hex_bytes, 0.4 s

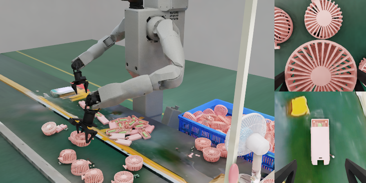R -420 789 2148, 21 89 -40, -87 -1 -50, 73. L -288 790 1443, -27 94 -19, -58 -1 81, 88. Base. Head 21 62. Camera 895, 0 34 94, 100 0 0

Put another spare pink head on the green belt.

8008008008008008002FC9FE9D18C580280481C78A800800800800800
